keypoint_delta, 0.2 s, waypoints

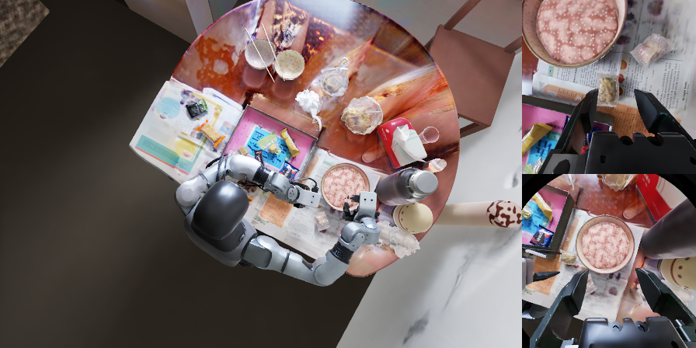R 320 1141 35, 5 87 49, 99 1 -13, 68. L 165 1255 69, 53 85 -7, -27 9 -96, 51. Camera 1320, 0 99 12, 100 0 0

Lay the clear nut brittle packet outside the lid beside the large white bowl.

R500500500504500499495500501 L481465514494500478504498516
